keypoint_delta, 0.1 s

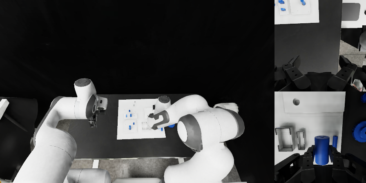R 184 1020 536, 1 100 1, 100 -1 4, 31. L -234 786 438, -1 100 -2, 1 -2 -100, 85. Camera 1093, 2 76 65, 100 -2 0

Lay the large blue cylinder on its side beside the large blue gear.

R542492473529499499468500497
